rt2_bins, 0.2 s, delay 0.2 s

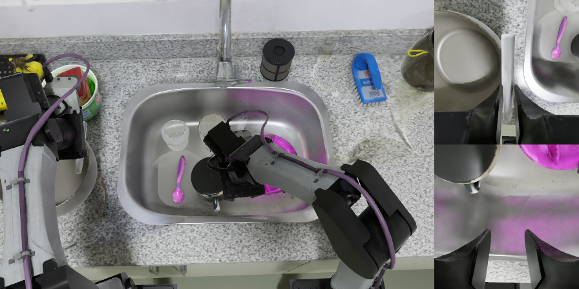R 241 -31 168, 17 0 -99, 11 -99 2, 43. L 308 318 334, 50 2 -87, 1 -100 -2, 13. Camera -4 37 1024, 41 -1 -91, -3 -100 0

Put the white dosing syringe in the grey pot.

0 128 137 119 128 129 128 132 127 147 125 128 129 128 255
